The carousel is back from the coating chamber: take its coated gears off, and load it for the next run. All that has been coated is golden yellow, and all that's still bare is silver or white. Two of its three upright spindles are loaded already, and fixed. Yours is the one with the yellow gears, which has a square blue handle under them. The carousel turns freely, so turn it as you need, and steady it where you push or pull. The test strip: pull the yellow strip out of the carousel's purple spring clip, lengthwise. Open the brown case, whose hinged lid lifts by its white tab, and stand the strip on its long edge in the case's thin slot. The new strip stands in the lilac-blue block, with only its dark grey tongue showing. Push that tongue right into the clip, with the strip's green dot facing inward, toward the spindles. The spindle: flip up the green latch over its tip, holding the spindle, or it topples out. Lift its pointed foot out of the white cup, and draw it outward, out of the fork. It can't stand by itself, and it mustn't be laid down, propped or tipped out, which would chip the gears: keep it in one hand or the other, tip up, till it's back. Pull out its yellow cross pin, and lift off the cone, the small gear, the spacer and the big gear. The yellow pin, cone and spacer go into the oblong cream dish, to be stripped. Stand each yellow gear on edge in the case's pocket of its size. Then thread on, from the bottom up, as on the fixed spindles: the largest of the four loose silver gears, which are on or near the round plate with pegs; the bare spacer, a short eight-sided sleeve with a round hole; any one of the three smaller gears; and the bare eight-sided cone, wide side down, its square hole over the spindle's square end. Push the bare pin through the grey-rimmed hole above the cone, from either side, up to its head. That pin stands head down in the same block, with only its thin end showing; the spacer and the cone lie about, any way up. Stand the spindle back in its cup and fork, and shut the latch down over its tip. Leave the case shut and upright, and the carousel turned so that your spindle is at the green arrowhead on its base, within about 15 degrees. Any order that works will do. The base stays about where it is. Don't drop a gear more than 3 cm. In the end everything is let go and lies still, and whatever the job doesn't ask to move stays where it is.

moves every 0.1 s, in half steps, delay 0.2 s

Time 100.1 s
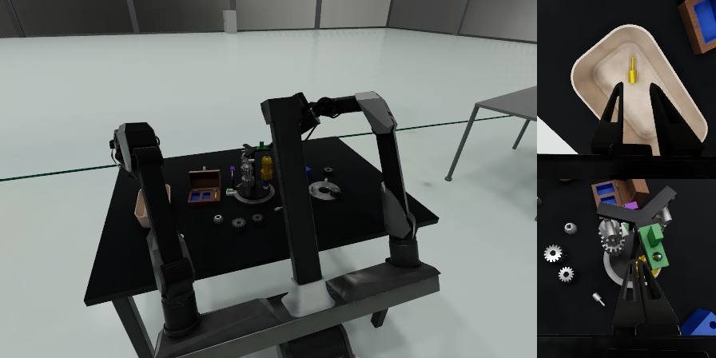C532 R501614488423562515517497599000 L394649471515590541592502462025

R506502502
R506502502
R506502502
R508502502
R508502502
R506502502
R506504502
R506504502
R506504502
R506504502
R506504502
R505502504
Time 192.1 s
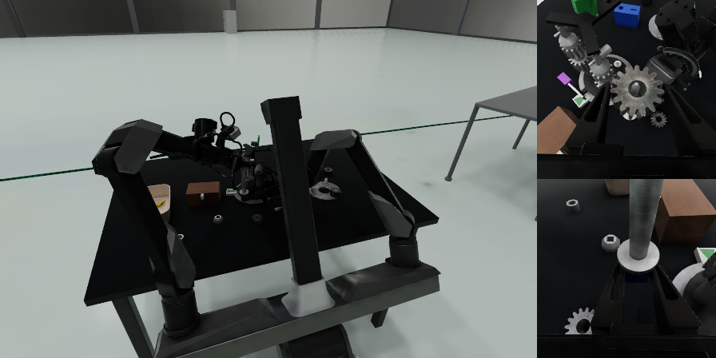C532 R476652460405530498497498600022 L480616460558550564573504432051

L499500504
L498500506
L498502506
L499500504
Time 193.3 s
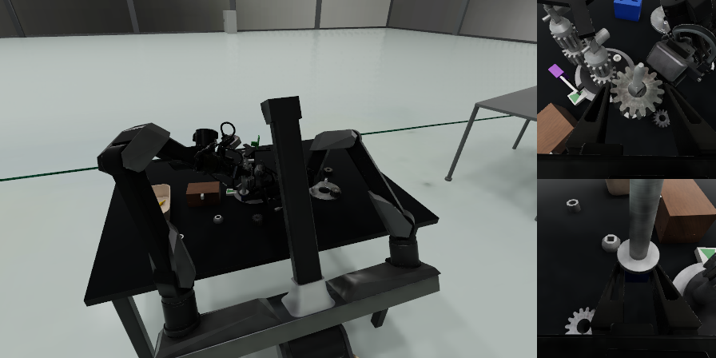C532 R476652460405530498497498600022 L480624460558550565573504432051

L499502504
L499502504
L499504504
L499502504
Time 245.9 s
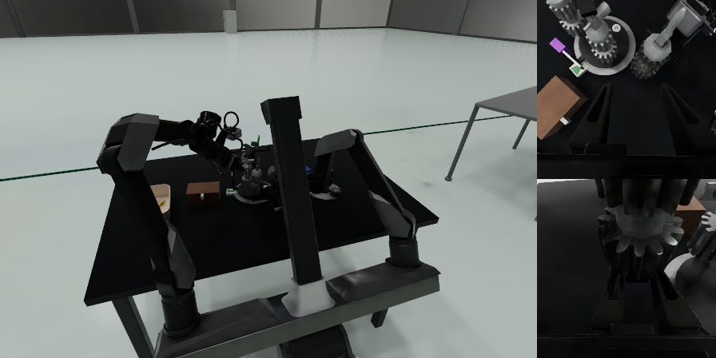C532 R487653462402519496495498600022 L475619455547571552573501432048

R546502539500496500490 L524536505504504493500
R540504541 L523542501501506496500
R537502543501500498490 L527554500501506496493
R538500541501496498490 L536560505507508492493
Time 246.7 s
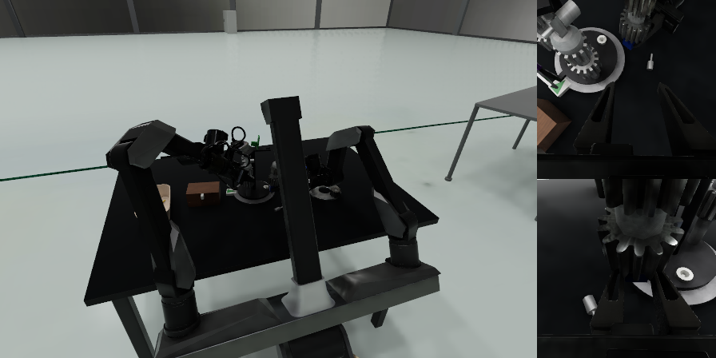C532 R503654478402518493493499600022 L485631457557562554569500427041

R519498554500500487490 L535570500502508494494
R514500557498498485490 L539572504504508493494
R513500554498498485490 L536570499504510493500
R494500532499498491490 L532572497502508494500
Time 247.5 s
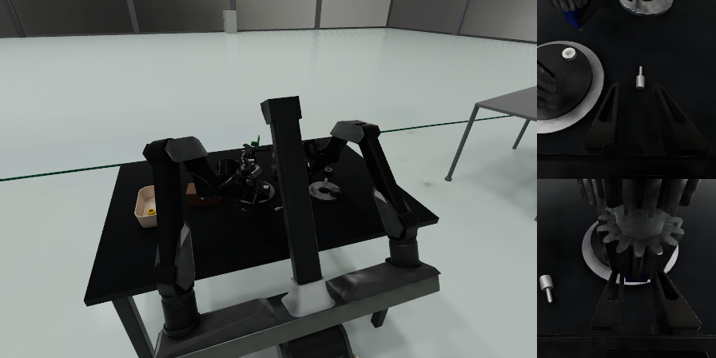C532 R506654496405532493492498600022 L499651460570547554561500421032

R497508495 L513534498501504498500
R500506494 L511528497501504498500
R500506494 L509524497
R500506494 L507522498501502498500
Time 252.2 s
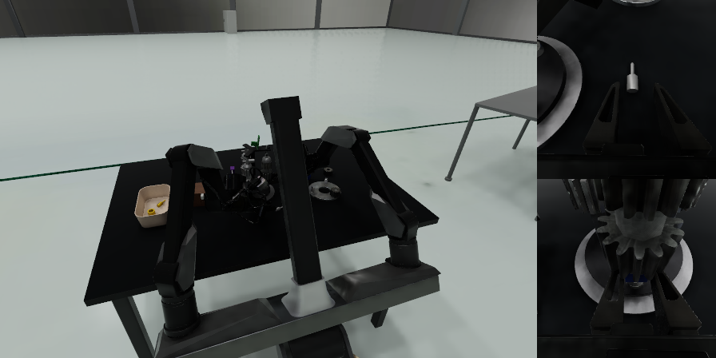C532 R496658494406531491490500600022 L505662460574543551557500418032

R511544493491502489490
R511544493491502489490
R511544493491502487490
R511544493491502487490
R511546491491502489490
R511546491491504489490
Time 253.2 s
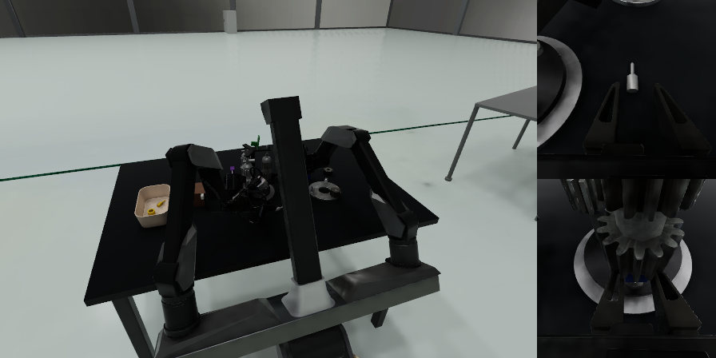C532 R496658494406531491490500600022 L505662460574543551557500418032

R511544493491502489490
R511544493491502489490
R511544493491502489490
R511544493491502489490
R511544493491502489490
R511544493491502489490
R511546491491502489490
R507542492493502489490
R500500500500500500490
hold
R502504501
R502506501
R503506499 L507512511501500498500
R503508499 L515526519503500499500
R503506499 L521536521
R504506501 L524540516
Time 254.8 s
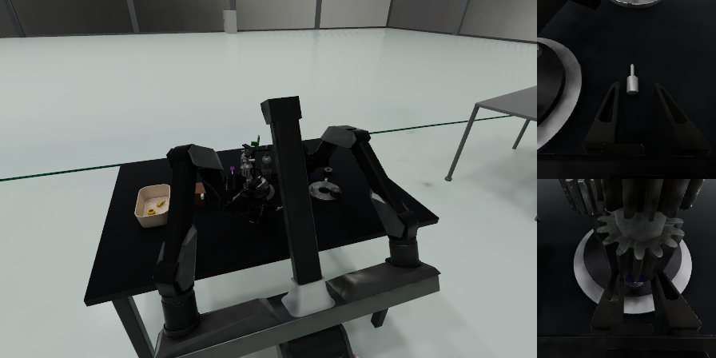C532 R496658494406532491490500600022 L506663461575542552557500418032

R502506501 L519530512
R503506499 L512524508
R503508499 L507512504500500500474
R504508499 L504504501500500500474
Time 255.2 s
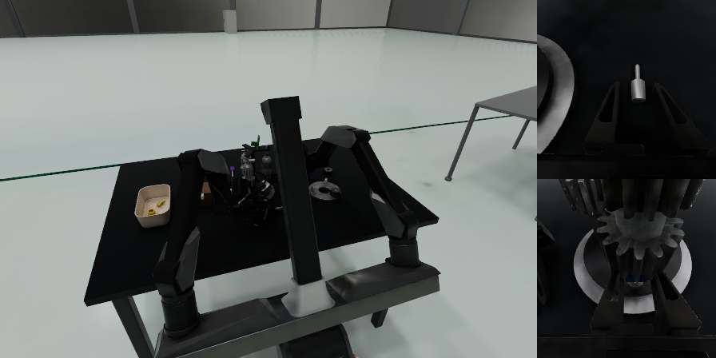C532 R496658494406532491490500600022 L509669464575542552557500418032

R504506499 L502500501500500500488
R502506501 L502500501500500500494
R502506501 L502500501500500500494
R503506499 L502500501500500500494
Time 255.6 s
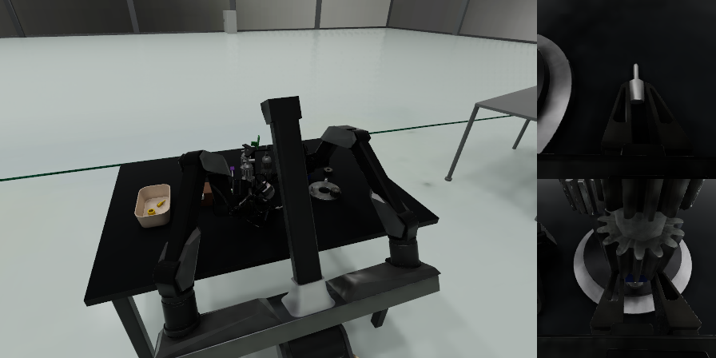C532 R496658494406532491490500600022 L510670465575542552557500418014

R503508499
R503506499
R502506501 L499468502
R502506501 L499438502
R504506499 L495426509503488499490
R504508499 L490432518505478497490
R503506499 L491444516503472497490
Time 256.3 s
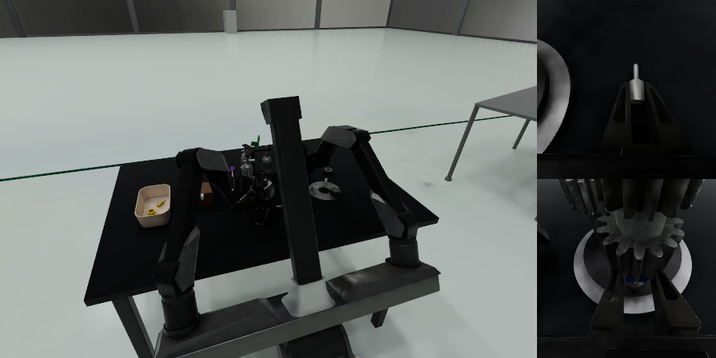C532 R496658494406532491490500600022 L510666464573544552558499418014

R502506501 L491452516503468499490
R502506501 L492448519504466499490
R503506499 L492444520503464497490
R504508499 L492444520503464497490
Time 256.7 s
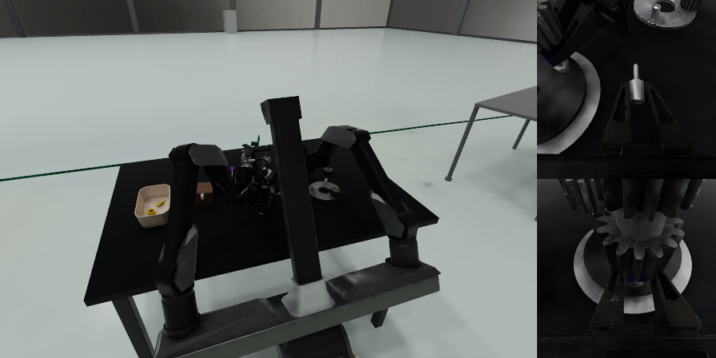C532 R496658494406532491490500600022 L508656469560544567575501433014

R503506499 L492446520503466499490
R502506501 L492448519503466499490
R502506501 L492448520503466499490
R503506499 L494450519503466499490
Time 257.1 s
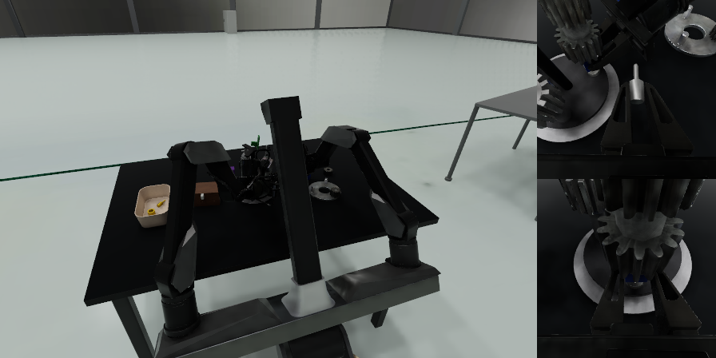C532 R496658494406532491490500600022 L505647473539543581590502456014

R504506499 L494452519503466499490
R504506501 L494452519501466498490
R502506501 L494452521501464498490
R503506499 L494450521503464499490
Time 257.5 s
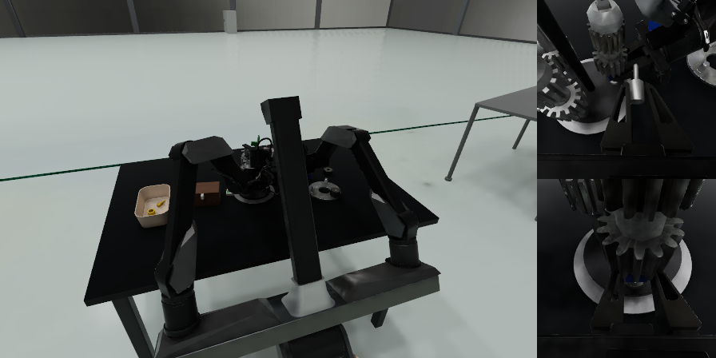C532 R496658494406532491490500600022 L503638477516543589598503481014

R503508499 L496454520503466499490
R504506499 L497464522503472499490
R504506499 L497470522501476498490
R502506501 L498486520500488500490
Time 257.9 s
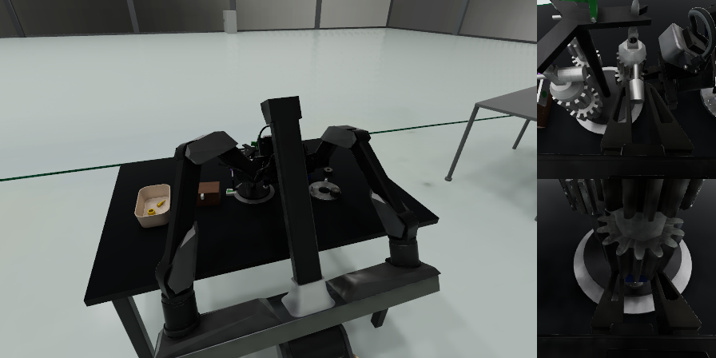C532 R496658494406532491490500600022 L500629481492542590600503507014

R502506501 L501496517
R503506499 L498504514
R503506499 L496504511
R502506501 L496502507
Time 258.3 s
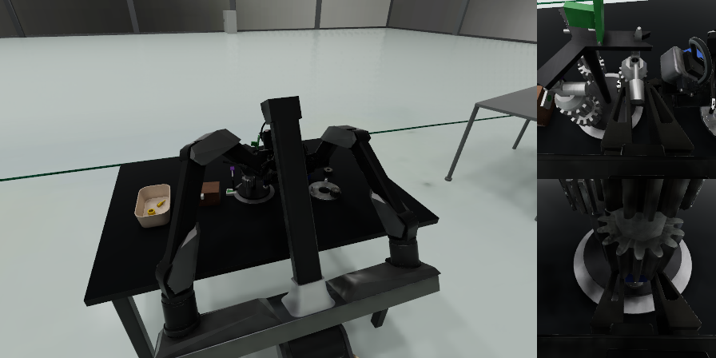C532 R496658494406532491490500600022 L500626485486542590599502515014

R502506501
R504506499
R504508499
R503506499
R502506501
R502506501
R503506499
R504508499
R503506499
R502506501
R502506501
R504506499
R504508499
R502506501
R502506501
R503506499
R504506499
R502506501
R502506501
R503506499
R504508499
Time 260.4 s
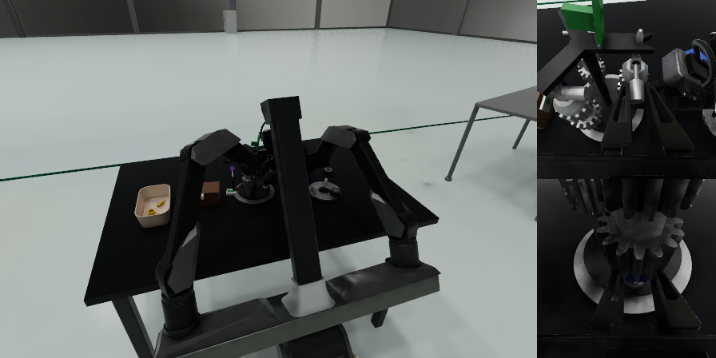C532 R496658494406532491490500600022 L500626486485542590599502515014

R504506499
R502506501
R502506501
R503506499 L499502502
R504508499 L499504504497500501490
R504506499 L498502508
R502506501 L499500510
R502506501 L499500510
R503506499 L500502508
R503508499 L498500512
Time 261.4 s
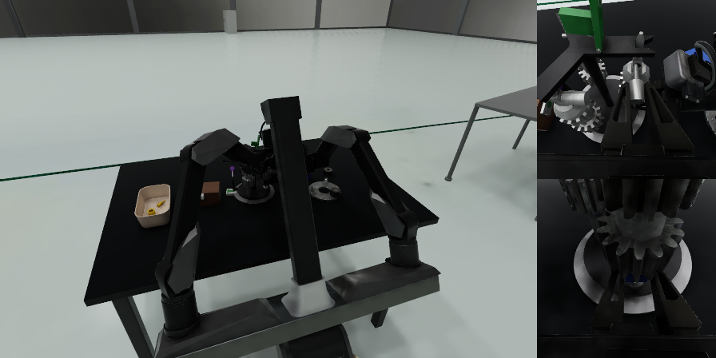C532 R496658494406532491490500600022 L500626487485543589599504514014

R503506499 L498498514
R504506501 L497498516
R502506501 L497500516
R503506499 L496498511
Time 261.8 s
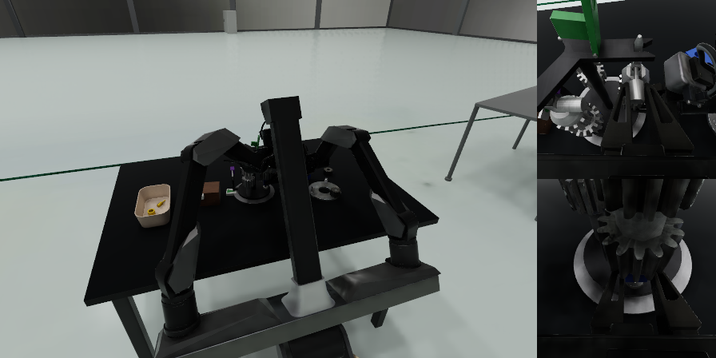C532 R496658495406532491490500600022 L500627489486543589599505514014

R504506499 L496498511
R504506499 L498498514
R502506501 L496500511
R502506501 L496500511
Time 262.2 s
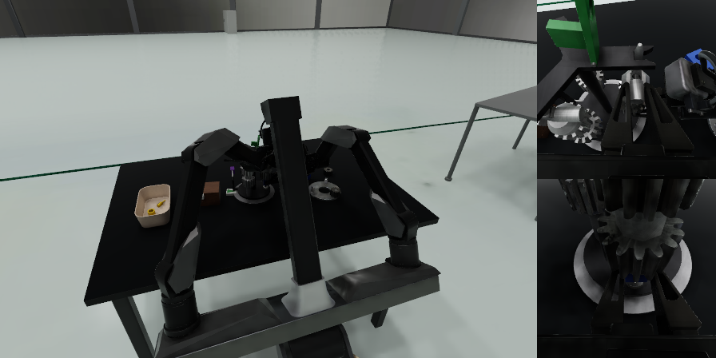C532 R496658495406532491490500600022 L499627491486543589599505514014

R503506499 L498498514
R504508499 L496498511
R503504499 L496496505
R503506497 L498494499
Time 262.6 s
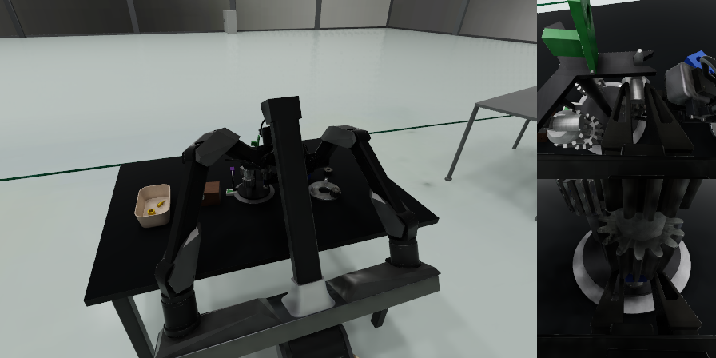C532 R496658495406532491491501600022 L499627493486543589599505513014

R503506497 L498494499
R503506497
R503506497
R503506497
R503506497
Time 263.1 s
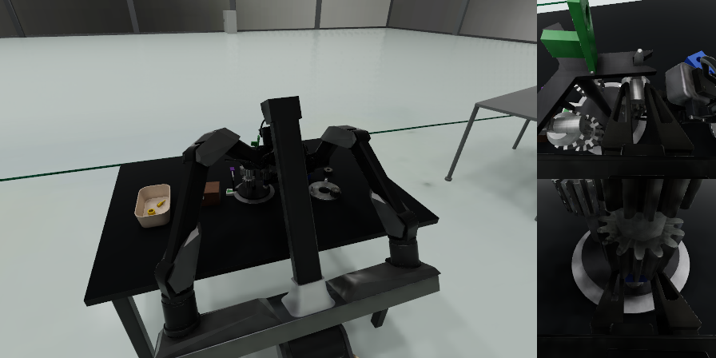C532 R496658495406532492491500600022 L499627493486543589599505514014

R503504499
R501504498
R501504496
R503504499
R503504499
R501504498
R501504496
R503504499
R503504499
R501504498
R501504496
R503504499
R503504499
R501504496 L500500500500498500517
R501504496 L498500499500498500517
R503504499 L500500500500500500513
R502504501 L503508497
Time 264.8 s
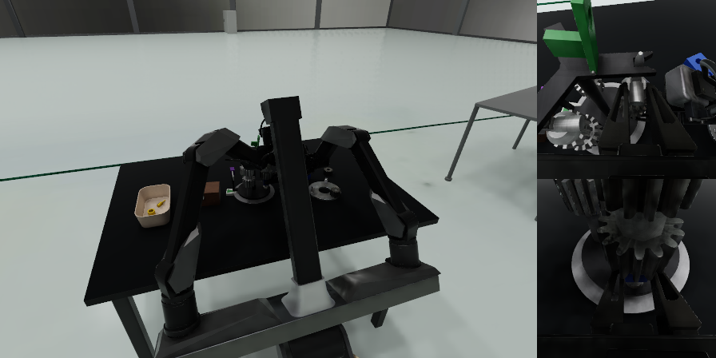C532 R496658495405532491491499600022 L499626493485543589599503515022

L504510495
L504510495
L504510495
L504510495497502503500
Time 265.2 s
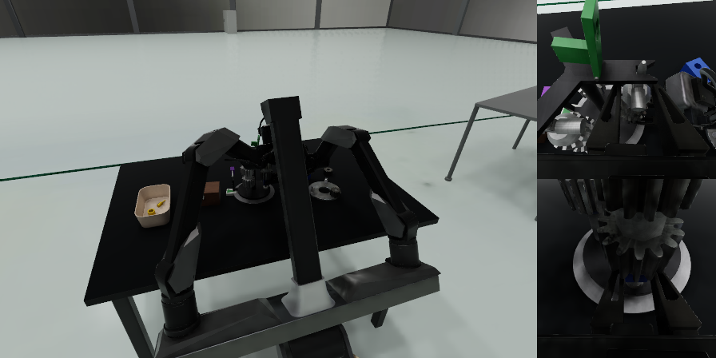C532 R496658495405531491490499600022 L499625494485542590599502516029

L504512495497502503500
L508498469499506504500
L510486440501508504500
L512488449501506504500
L507488458511514504470
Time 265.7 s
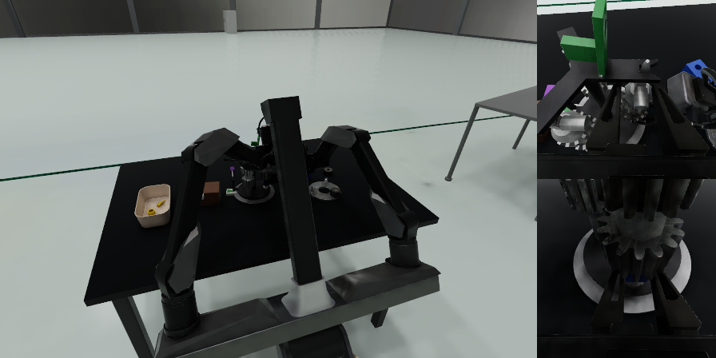C532 R496658495406532491490500600022 L498624491485540590599502516029

L502488454524520503470
L490490451524524503485
L484488455522528503500
L471480470512532502500
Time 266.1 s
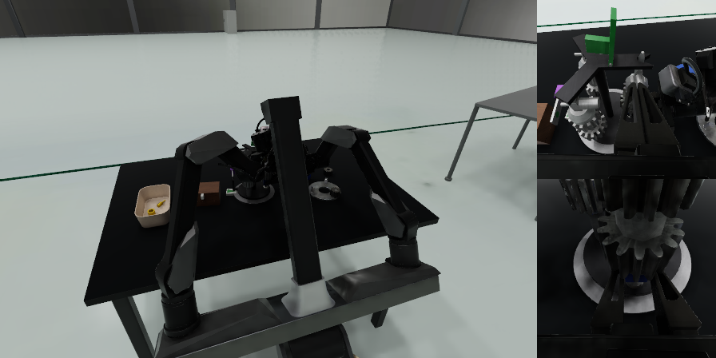C532 R496658495406532491490500600022 L498619483493527596600500507000

L462476482503534503500
L449464495499534502500
L445458502497534501500
L445464515492526504500
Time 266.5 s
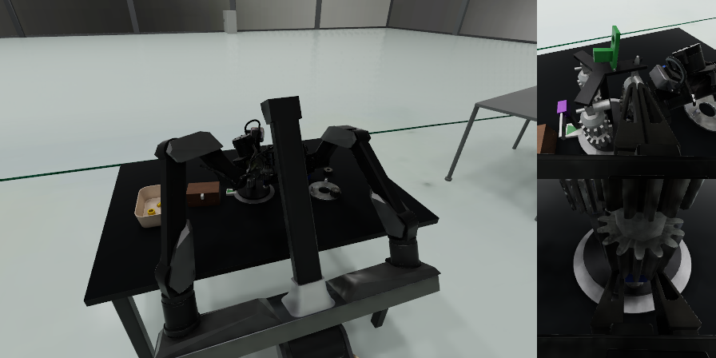C532 R496658495406532491490500600022 L494614479517518597598499483000

L453470523490518505500
L466480523488514505500
L477492514490510505500
L486500512490508505500
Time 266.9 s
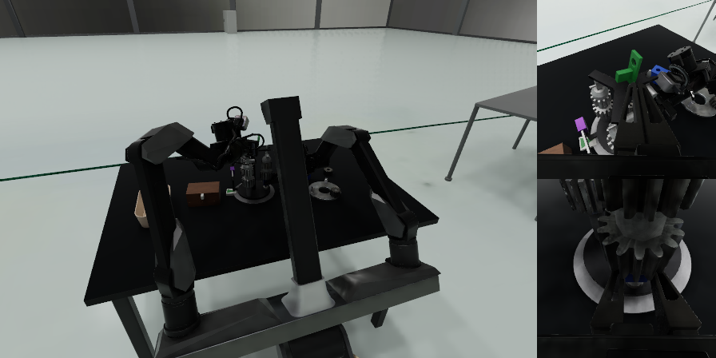C532 R496658495406532491490500600022 L485606483536522591593499464000

L490506512487508507500
L492506512490506505500
L495508511490506505500
L495512509488506505500
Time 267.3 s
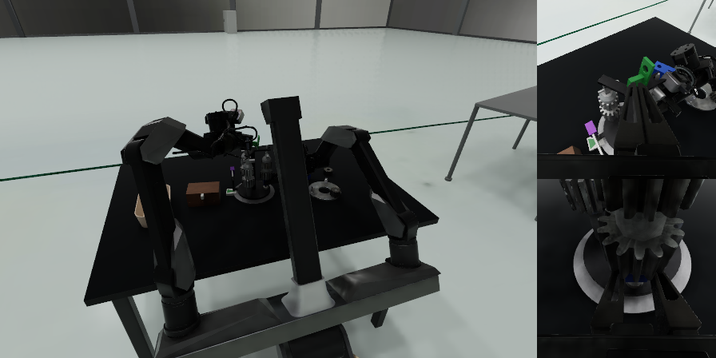C532 R496658495406532491490500600022 L482605485539527588592500460000

L495512509490506505500
L497514510490506505500
L501516504490506505500
L504516501492504504500
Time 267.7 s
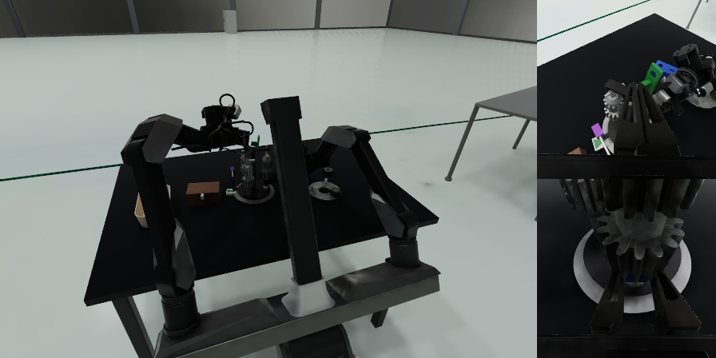C532 R496658495406532491490500600022 L480603488541530586591499458000

L505518497495502503500
L506520495495502503500
L506520494493502502500
L506520494492502504500
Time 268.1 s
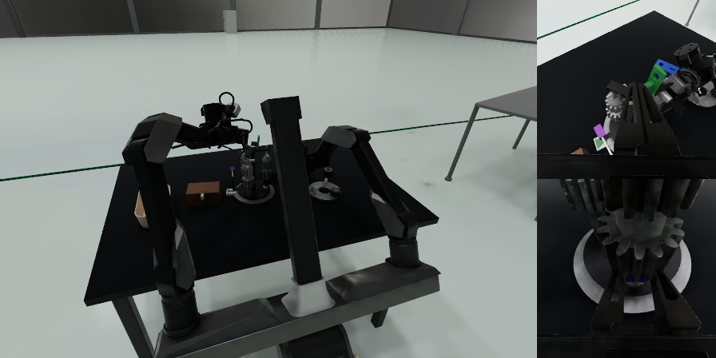C532 R496658495406532491490500600022 L480603489541532586590499457000

L506520494494504505500
L506518495495504503500
L506518495495502503500
L506518495495502503500
L508518494493502502500
L508520494493502502500
L506520494494504505500
L506520495494504505500
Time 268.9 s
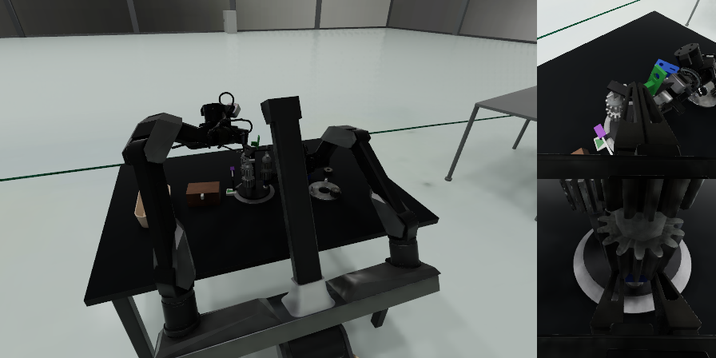C532 R496658495406532491490500600022 L480603489541532586590499457000

L508518496493502502500
L508518494495502503500
L508518494495504503500
L506520494493504502500
L506518494493502502500
L506518495495502503500
L506518495495502503500
L506518494495502503500
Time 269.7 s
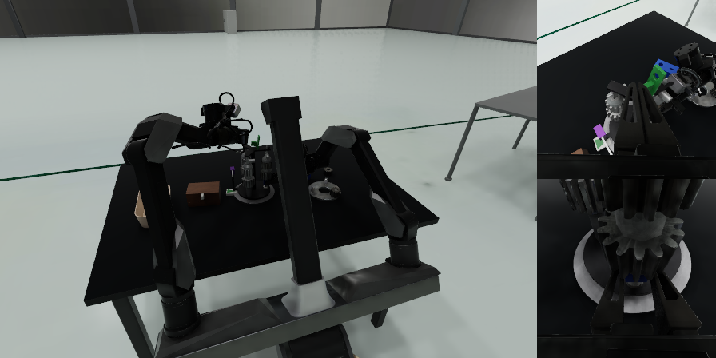C532 R496658495406532491490500600022 L480603489541532585590499457000

L508518494494504505500
L506518494494504505500
L506518494493502502500
L506518495495502503500
L506518494495502503500
L506518494493502502500
L506518494492504504500
L506518495495502503500
L506516495
L508518494495504503500
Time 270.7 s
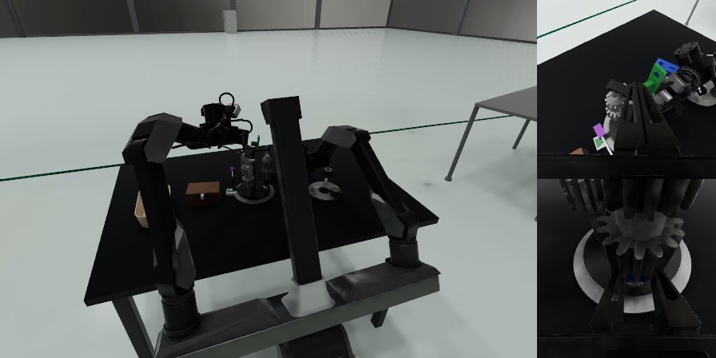C532 R496658495406532491490500600022 L480603489541532585590499457000

L508520494492504504500
L506518494494502505500
L506518494495502503500
L506518494495502503500
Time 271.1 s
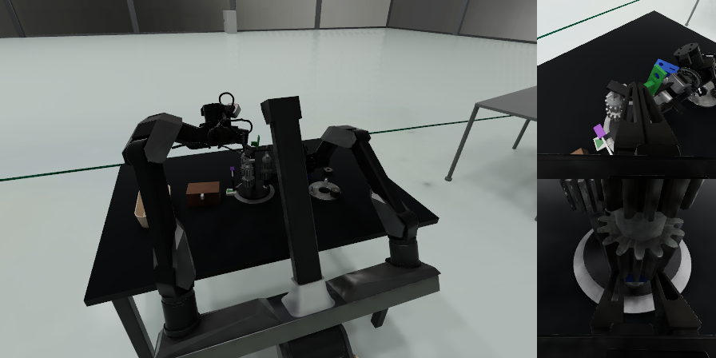C532 R496658495406532491490500600022 L480603489541532585590499457000

L506518494495504503500
L517534507492504506500
L527548521489504507500
R498498499501500496490 L542550521489504507500
R496496499502500494490 L550544515491504508500
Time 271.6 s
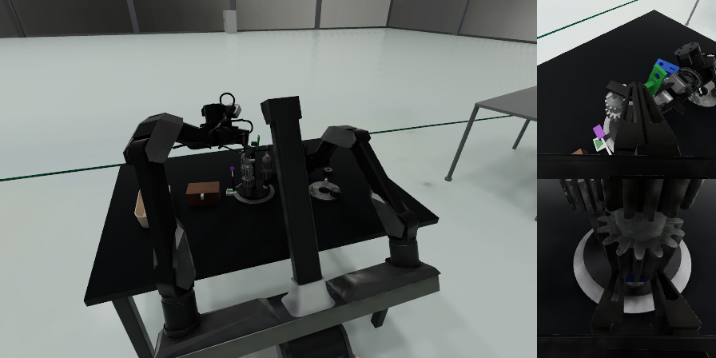C532 R496658495406532491490500600022 L481604490541532585590499457000

R496496501 L556530507492506504500
R497496501 L556522503493506502500
R497496501 L556520503495504503500
R498496499 L556520503495504503500
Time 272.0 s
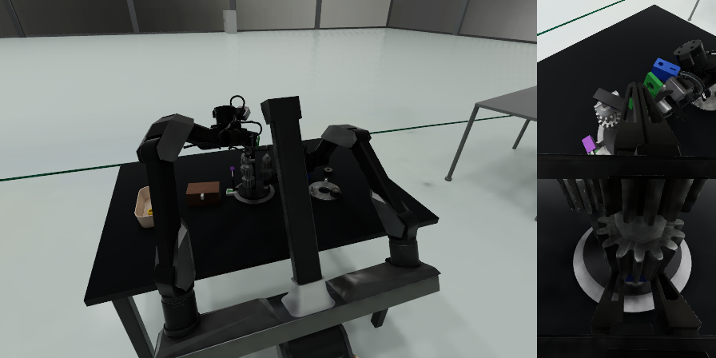C532 R496658495407534491491500600022 L488607494540534585590501457000

R498496499 L554530500495504503500
R497496501 L553538498495504503500
R497496501 L550548494492506504500
R498496499 L546554493492506504500
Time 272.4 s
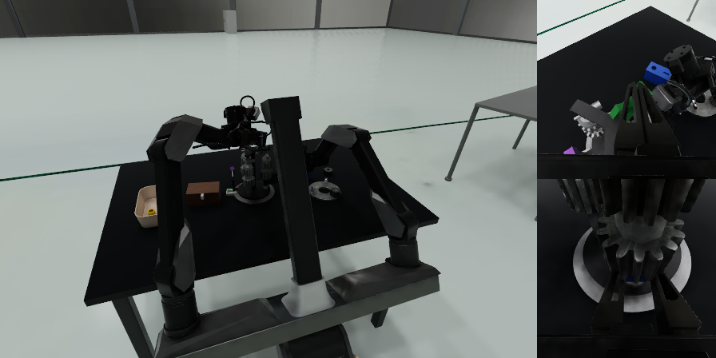C532 R496658495407534491491500600022 L496608496540534585590500457000

R498496499 L535552494492504504500
R496496499 L528550492492504504500
R496496501 L519552491492504504500
R498496499 L513552491492504504500
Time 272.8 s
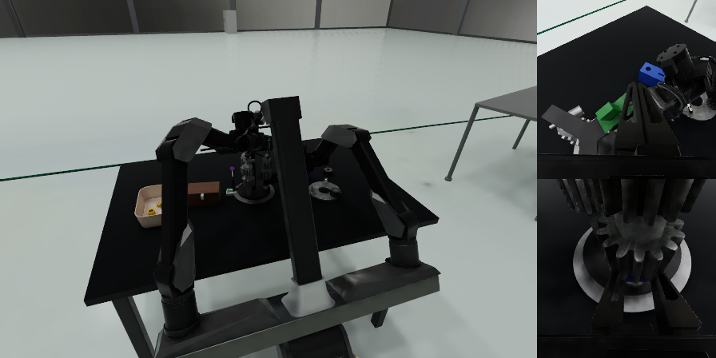C532 R496658495407535491491500600022 L501613497541534585590500457000

R498496499 L509552492494504506500
R497496501 L509552492494504506500
R498496499 L507542490492504504500
R498494499 L507538490492504506500
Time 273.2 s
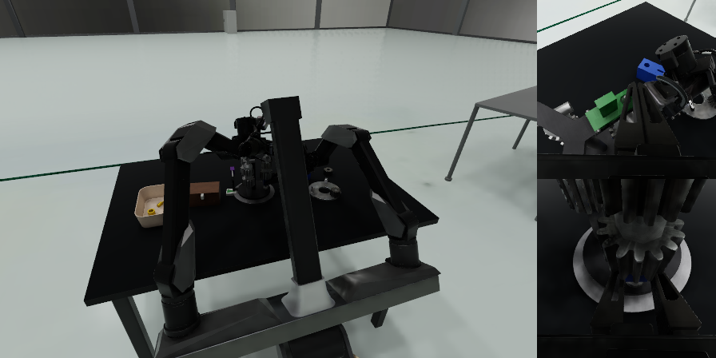C532 R496658495407535491491500600022 L503617497541533585590499456000

R498496499 L506520487489504507500
R498496499 L505506485489502507500
R497496501 L505494485492502506500
R497496501 L504498489494502505500
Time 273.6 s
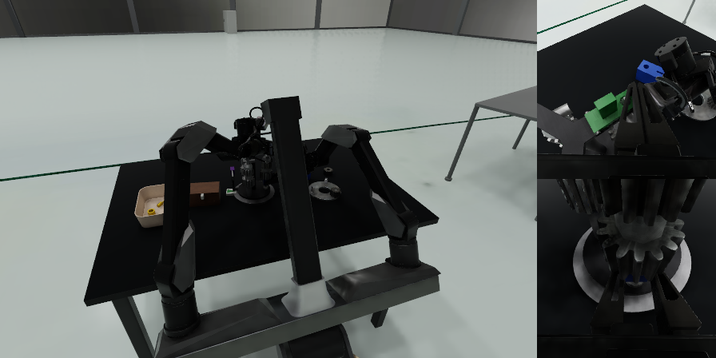C532 R496658495407535491491500600022 L503617497542533585590500456000

R498496499 L503502484
R496496499 L500502479
R498496499 L499504477
R498496499 L499506477497504503500
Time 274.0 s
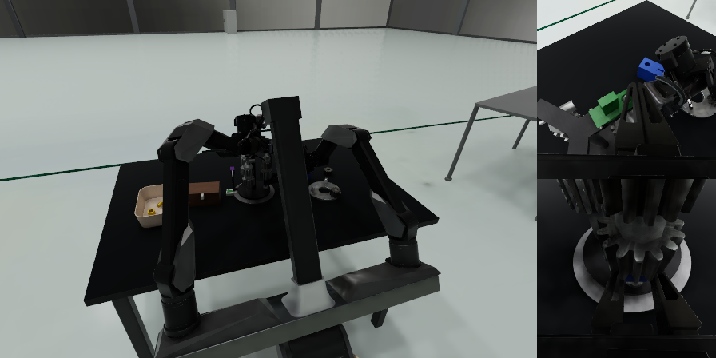C532 R496658495407535491491500600022 L502615495540535585590500457000

R498496499 L499508477497504503500
R498496499 L501508477495504503500
R498496499 L501506477495504503500
R498496499 L503510482497504503500
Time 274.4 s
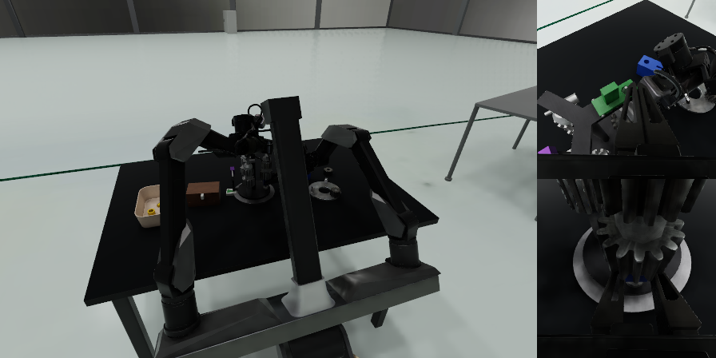C532 R496658495407535491491500600022 L501614493541535584590500456000

R498496499 L505512489
R498496499 L507516490494502505500
R498496499 L507516492494502505500
R498496499 L509514492495504503500
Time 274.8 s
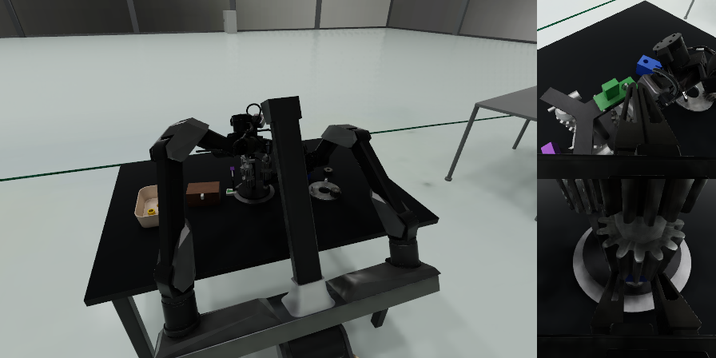C532 R496658495407535491491500600022 L500613491541535584590500456000

R498496499 L507514492495504503500
R498496499 L507514492495504503500
R497496501 L507514492497504503500
R497496501 L507514492
L507514492495502503500
L507516492495502503500
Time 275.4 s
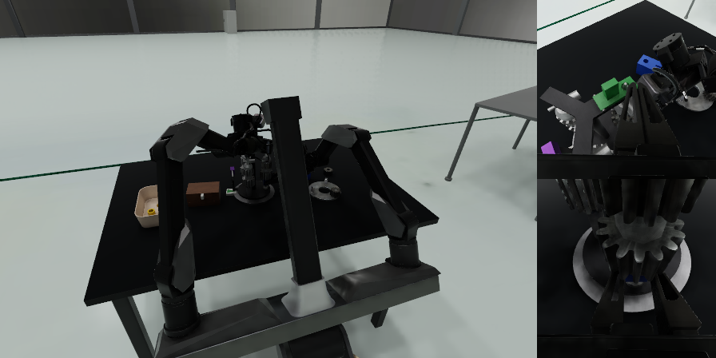C532 R496658495407535491491500600022 L500613491541535584590500456000

L507516492494504505500
L507516492494504505500
L507514492495504503500
L506514494
L506514494
L507514492
L507514492
L507514492497502503500
L507514492
L507516492494504505500
L507516492494504505500
L507514492495502503500
L506514494
L507514492495504503500
